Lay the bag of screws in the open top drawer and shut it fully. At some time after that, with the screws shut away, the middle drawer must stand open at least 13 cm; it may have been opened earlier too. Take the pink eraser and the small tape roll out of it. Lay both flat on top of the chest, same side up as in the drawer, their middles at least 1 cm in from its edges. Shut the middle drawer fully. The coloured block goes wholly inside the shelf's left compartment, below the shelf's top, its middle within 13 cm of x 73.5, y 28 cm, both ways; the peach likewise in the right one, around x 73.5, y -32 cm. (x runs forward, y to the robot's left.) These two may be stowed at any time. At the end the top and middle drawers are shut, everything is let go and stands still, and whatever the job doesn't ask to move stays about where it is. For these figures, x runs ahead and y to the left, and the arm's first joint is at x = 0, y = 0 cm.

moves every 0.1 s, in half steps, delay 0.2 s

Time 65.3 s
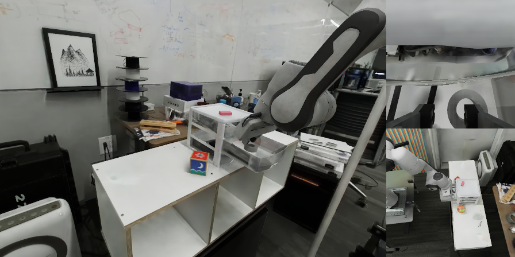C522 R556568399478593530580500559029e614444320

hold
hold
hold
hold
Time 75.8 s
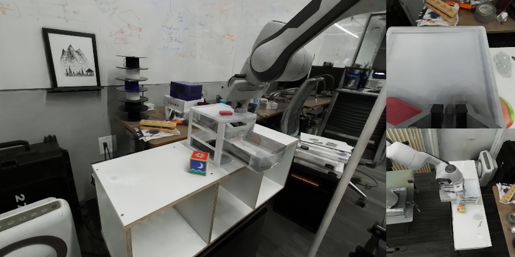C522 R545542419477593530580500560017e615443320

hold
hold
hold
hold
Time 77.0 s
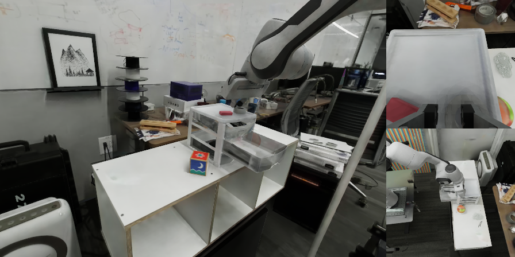C522 R545538417477593529580501560023e618440317

R598502319492498491500
R603518324495500493540
R605530334497500494540
R605546346502502498540
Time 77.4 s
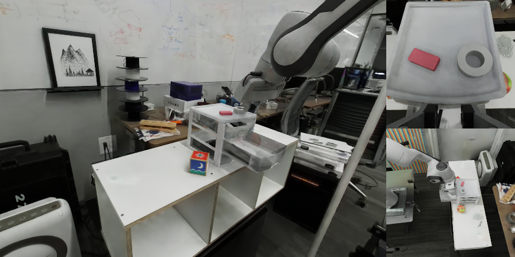C522 R556540397480595524578501562036e625433308

R605556354502502500520
R595570368504502501508
R585578380505502503500
R560588409509500506500
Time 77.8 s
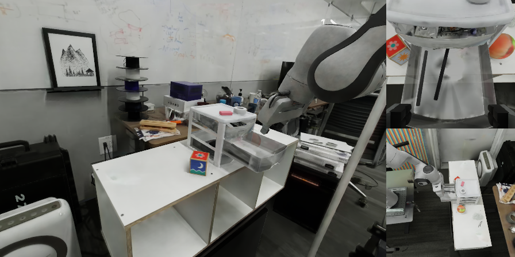C522 R570552378481595523579500562076e630429301

R538600434512500510500
R509600472515502514500
R490600502515502514500
R473574528513502514500
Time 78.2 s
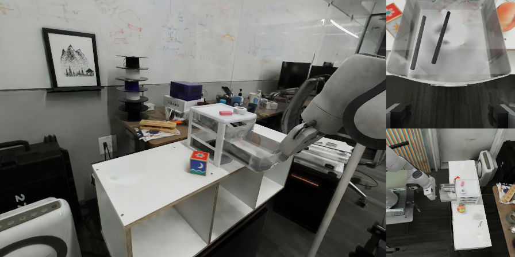C522 R578565367477593530578499563076e627432305

R459546542510502512500
R448520557510502512500
R442502562511502514500
R439494566511502514500
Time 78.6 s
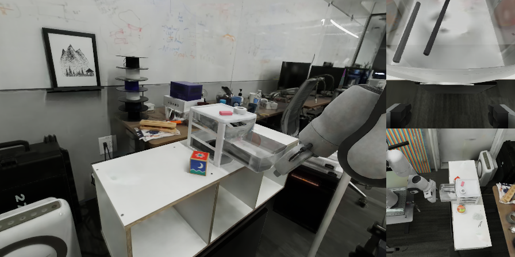C522 R575575371473589536578498562076e617440317

R439494566510502512500
R436494571510502512500
R433494576510502512500
R431496578511502514500
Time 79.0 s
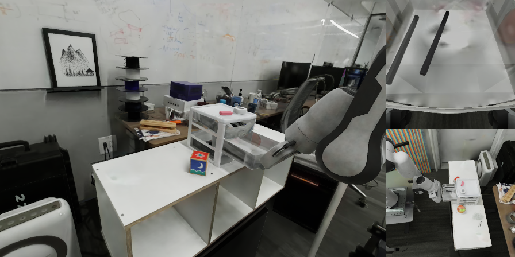C522 R568575380469586541578499562076e613445321

R432496580511502514500
R432496580511502514500
R432496580510500512500
R440496570508500511500
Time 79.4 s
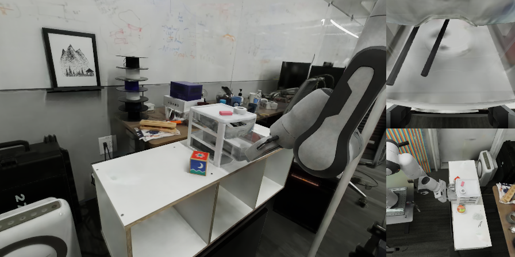C522 R559575391466582545579499562076e610450325

R446496561506500509500
R456494547503500507500
R462494538
R472492526
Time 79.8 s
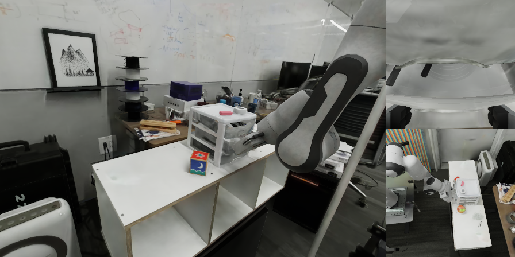C522 R552575400463579549579499562076e607455329

R481492516
R485490509
R489490504
R489488504
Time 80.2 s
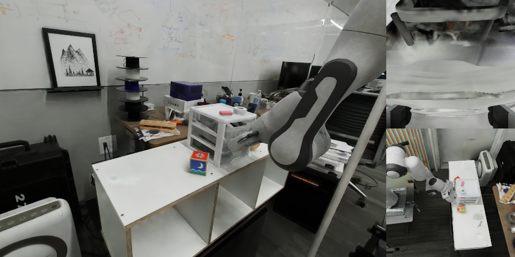C522 R550576403462578550579499561076e606457330

R489488504
R489488504
R489488504
R489488504
R490488502
R492490501
R494490499
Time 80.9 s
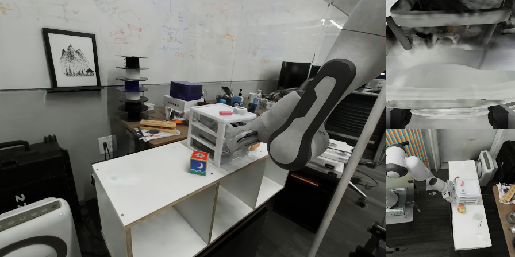C522 R550576403462578549579500561076e606457330

R494490499
R494490499
R494490499
R494490499
R496490499
R496490499
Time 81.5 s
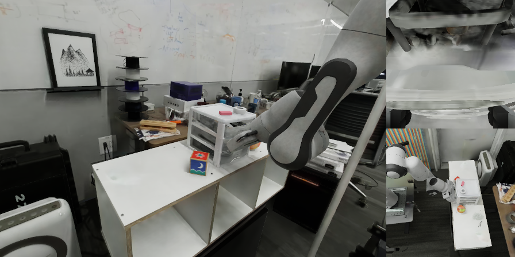C522 R549576403462578549579500561076e607457330

R498490498
R500490498
R500492498
R500490498
R500490498
R500490498
R500492498
R500492498
R500492498
R507486482493500497500
R516480466487502494500
R525470438475508488500
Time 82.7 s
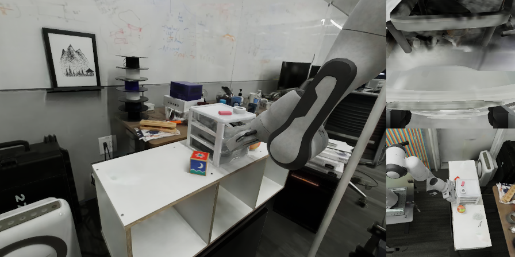C522 R549575403462579548579501561076e607456330

R538462411466512484500
R525458396460520483500
R505454387458528483500
R477454388459534485500
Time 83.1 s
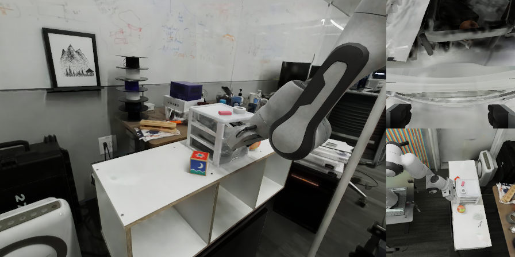C522 R550572396468587538581504558076e609449324

R455458392461536485500
R439464404467542488500
R429470416473548489500
R421480437488552492500
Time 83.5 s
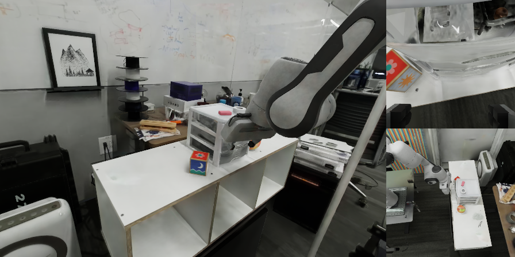C522 R543564381481595523590508543076e609441310

R416488453500552492500
R420498472517550491500
R422510486524548489500
R425522500533544490500
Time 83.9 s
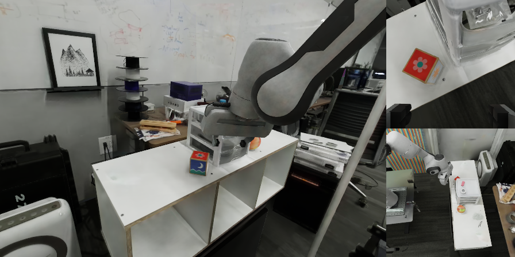C522 R530558371490597522598507517076e603441299

R424526508537542489500
R428534520541540490500
R428540528543538490500
R446552537537528491500
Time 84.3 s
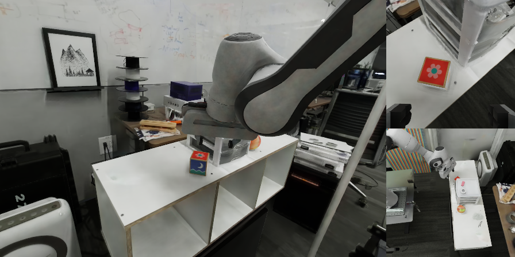C522 R520559369500593537600502495076e593447290

R461560544529518493500
R479548539519510494500
R491530530511506496500
R495512519508502499500
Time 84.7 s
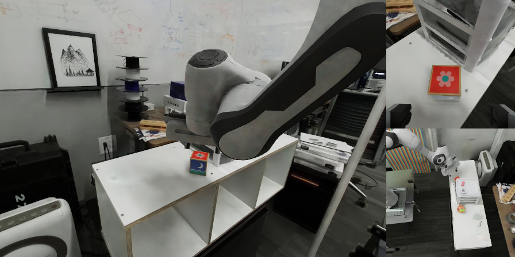C522 R513566373509587549599500483076e583457284

R496502511
R497500507
R499504504
R501504504
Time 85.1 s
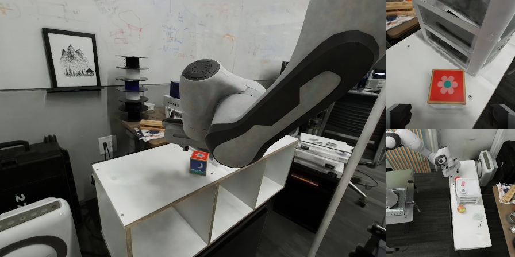C522 R513567375509585551598500482076e580460283

R501506504
R501506504
R501506504
R501506504
R501506504
R500506502
R500506502
R498504498
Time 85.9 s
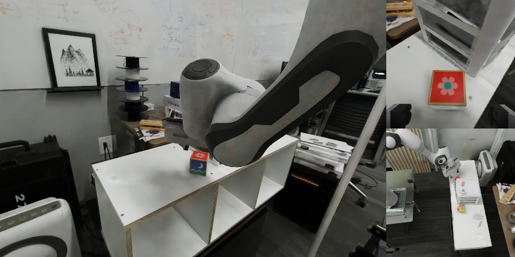C522 R513567375510585551598500482076e580461283

R496502499
R495502497
R495502497
R495518507
R495536515502504502500
R495556525
R494570536
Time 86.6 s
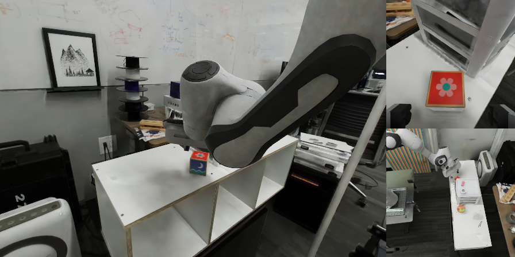C522 R513568376511585552598499482076e579462284

R493572538
R493570538
R491556530497502505500
R490542522497502507500
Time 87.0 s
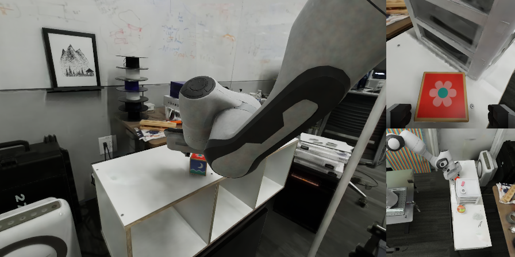C522 R515577381513584553598497480076e576468286

R486526513497500507500
R485514505497500507500
R486508499495500507495
R487506496495500507495
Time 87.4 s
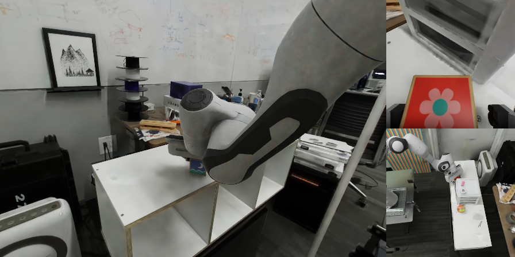C522 R515581384514584553598497480076e574472289

R489506498495500507493
R491506498495500507493
R492506500495500507493
R491506498495500507493
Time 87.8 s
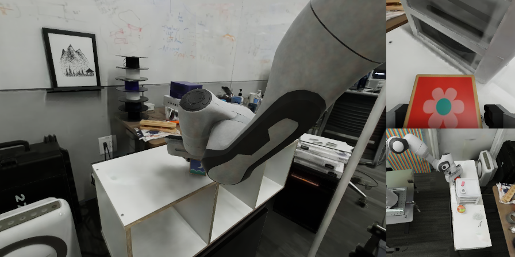C522 R514581384513584553598497480062e574473289

R491506498495500507493
R491506498495500507495
R491506498495500507493
R491506498495500507495
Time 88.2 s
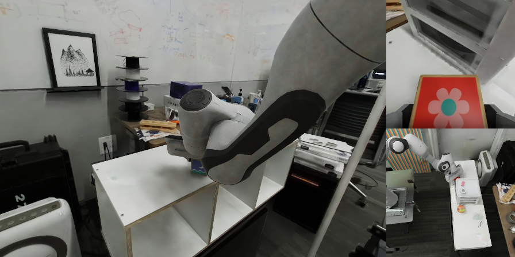C522 R514581384513584553598497480057e574473289

R493506497497498505495
R495494495496498503506
R496480491
R498456480
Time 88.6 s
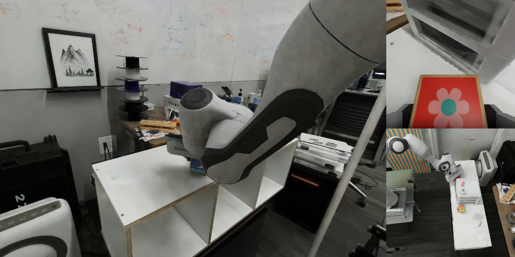C522 R514581384511584553598500479057e574473289

R498432470
R505414450
R514402434
R526412430497500494500
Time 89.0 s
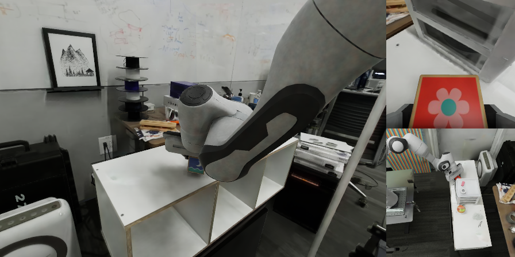C522 R511577383509585553598502480057e575470288

R533426435497500493500
R534450453499500492500
R534468473499500492500
R532478486501500494500
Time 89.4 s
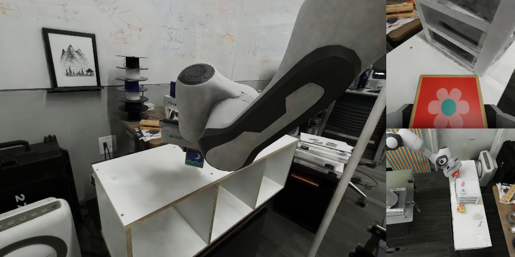C522 R510567375508585551598503480057e579463283

R529482493501500494500
R527482493501500494500
R523480492501500494500
R523480492501500494500
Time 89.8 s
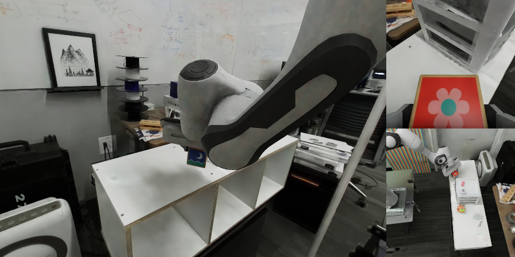C522 R511567374509586551598502479057e580462282

R521480492501500494500
R521480492501500494500
R521480492501500494500
R521480492501500494500
R521480492501500494500
R521482490
R517484491
R511492492
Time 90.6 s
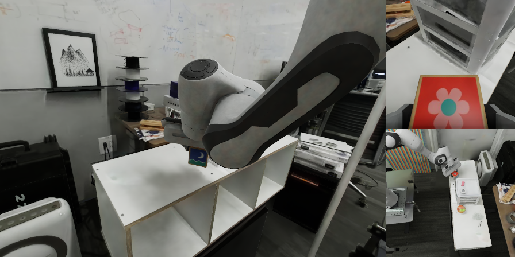C522 R513566374510585551598500480057e580461282

R505496495
R504500497
hold
hold
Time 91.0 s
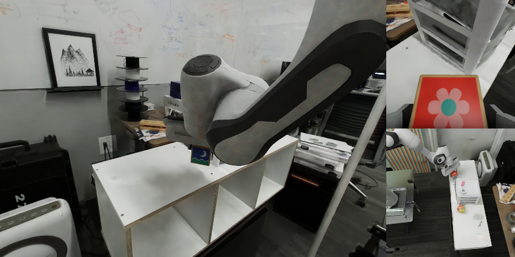C522 R514565373511585551598500480057e581459281

R503500483502492498500
R504502469499486496500
R506502436495472497500
R510502413491460496500
R513508396489450496500
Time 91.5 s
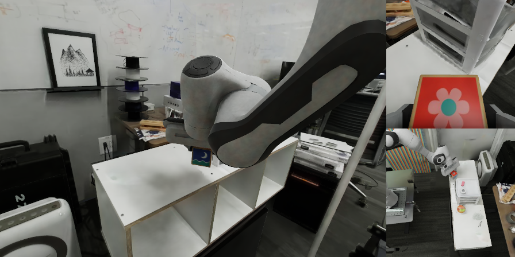C522 R514565370511585551599497484057e583457280

R517512387487446494500
R518526389485444495500
R517538395485444495500
R516564410485444495500
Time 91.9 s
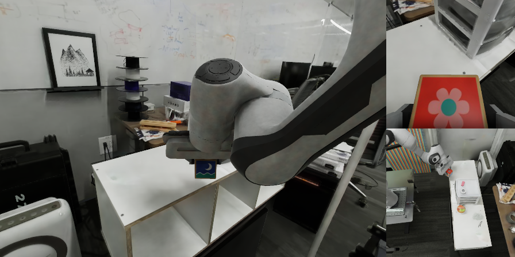C522 R516567354502587549599493509057e587453276

R516586422487446496500
R512618445489448496500
R510644468491452498500
R504666491494456499500
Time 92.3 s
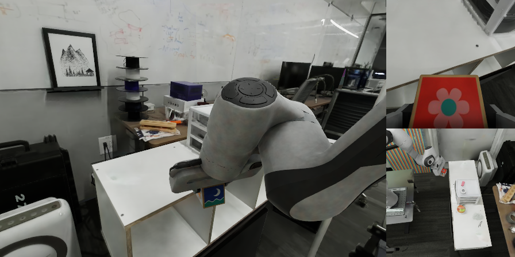C522 R519577339493591541593491536057e587453276

R497682507498460500500
R482684524499462504500
R462682534501464508500
R440670550503466514500
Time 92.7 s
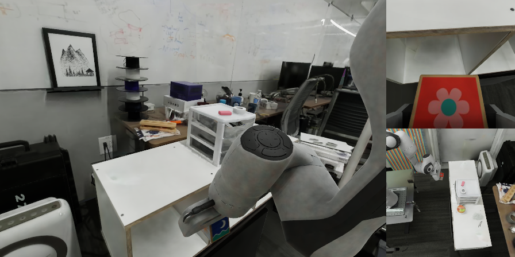C522 R522599336486592536583491555057e579464281

R426660561503470518500
R417648568504472520500
R414640573504474522500
R416630571504480522500
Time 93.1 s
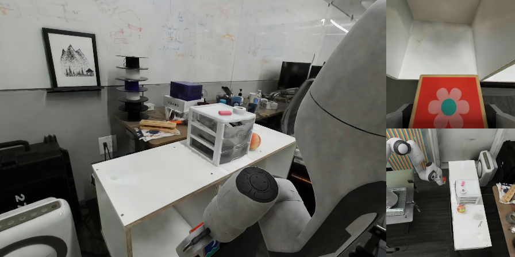C522 R516619341477591534575494566057e570485287

R419624568504484520500
R426616561503488518500
R429608556505490517500
R434600551505494515500
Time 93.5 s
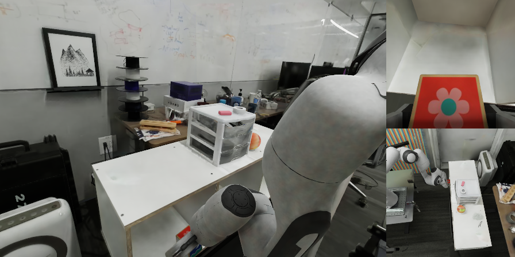C522 R507634351469588535570497571057e568504295

R440596548505496513500
R449588542502498510500
R456582539500500510500
R464572533500500508500
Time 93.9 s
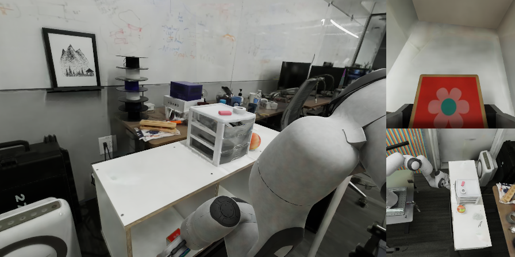C522 R499645357464586536568497574057e570520300

R469564530498500509500
R478550522497502507500
R485538515497502507500
R492528512497502507500
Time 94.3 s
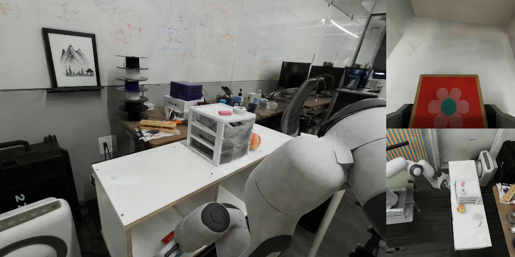C522 R495652360464586536567497574057e573529304

R495522507499502506500
R497520507
R500518508
R500520508
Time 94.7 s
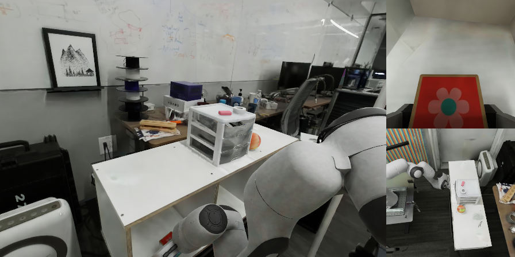C522 R494653360463585536567498574057e575532306

R500520508
R500520508
R500520508
R501520508
R500518508
R497512507
R493504505
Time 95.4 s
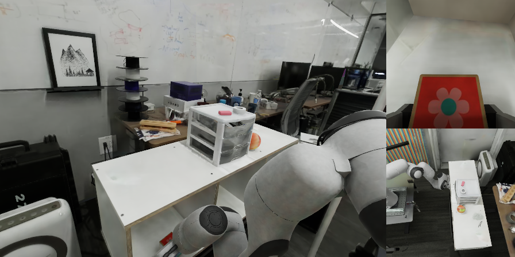C522 R495655360463585536568498573057e575533306

R491498506
R491496504
R491496506
R493498505
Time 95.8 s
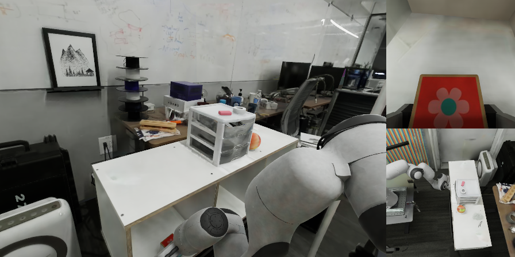C522 R495655361463585536568499573057e576535306

R493498505
R493498505
R493498505
R493498505
R494500503
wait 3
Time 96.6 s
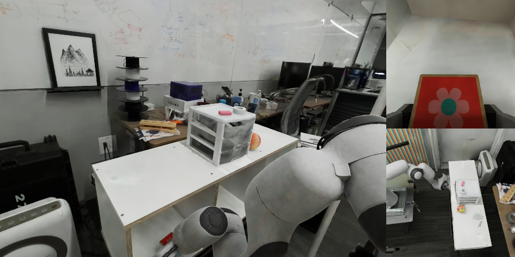C522 R494655361462585537568499573057e576535306

hold
hold
hold
hold
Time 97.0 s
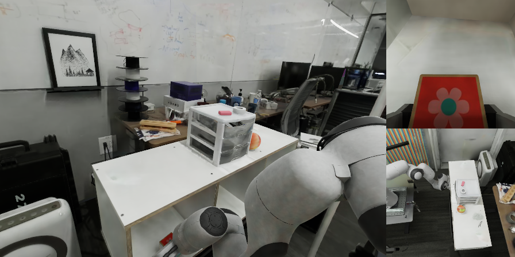C522 R494655361462585536568500573057e577536306

hold
hold
R500498500498498500521
R500498500498498500521
R500498500500500500514
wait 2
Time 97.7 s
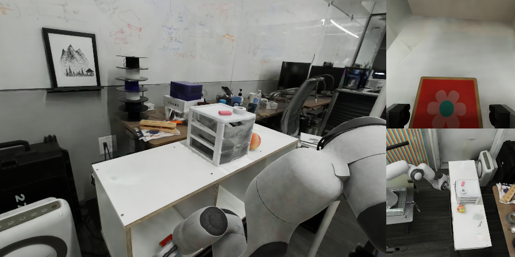C522 R494655361461585536568500573079e577536307

hold
R508484490
R515468485
R528446474
R542424466499502496500
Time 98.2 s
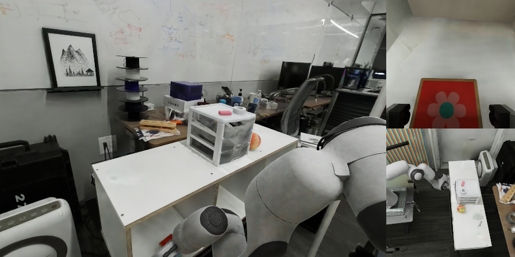C522 R494655361460584535567501574079e576534306

R558400452496504491500
R574382441493506487500
R593364434491504483500
R608354427490502481500
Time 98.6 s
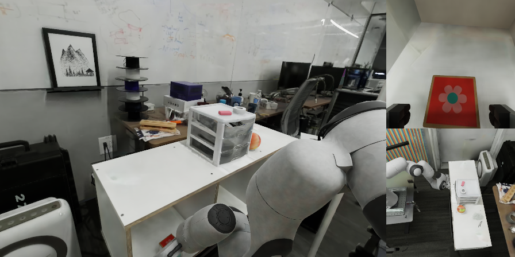C522 R497646357458584534566502575079e572523302

R629346427488498478500
R643342428485494474500
R658340444482492471500
R665338455482490471500
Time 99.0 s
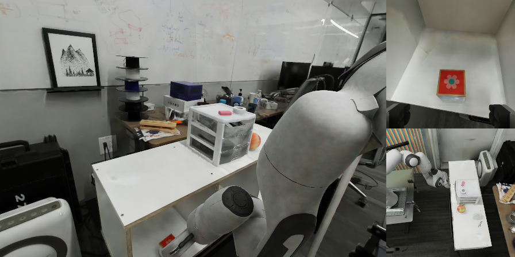C522 R508628350463587532566501575079e570499299

R669346480482490469500
R669356501482490469500
R665370524484490468500
R660378539486490470500
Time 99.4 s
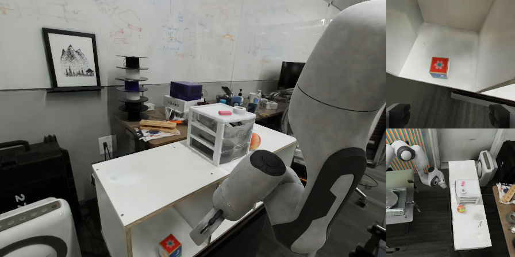C522 R527608350473593525563497578079e579473304

R656386548488490470500
R652390549489488472500
R644394552489486476500
R641398555492482479500
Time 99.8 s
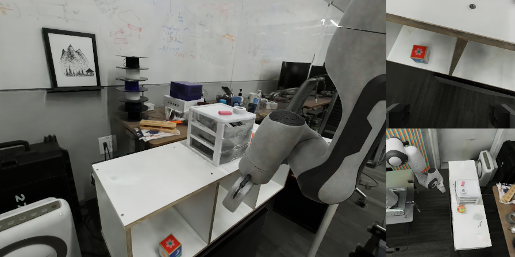C522 R547593363486597520560492580079e600454317

R635406560493480485500
R630414563494478489500
R620424565493476495500
R613432570494472501500
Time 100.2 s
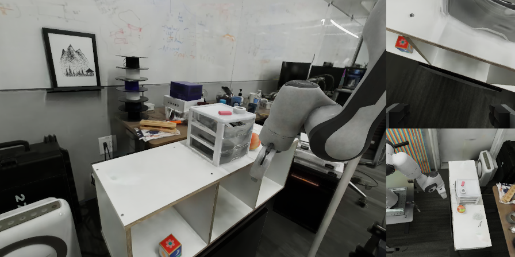C522 R565578378490598517553491584079e622443324

R604438576493470507500
R597446582494468511500
R588450589493466516500
R577454595493464518500
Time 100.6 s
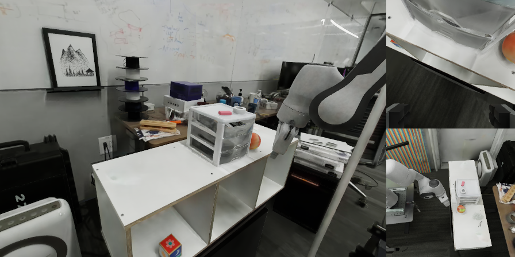C522 R581568395483598514541494591079e639439326

R560464603492460524500
R545476608491458528500
R510496606492456532500
R481510605493456536500
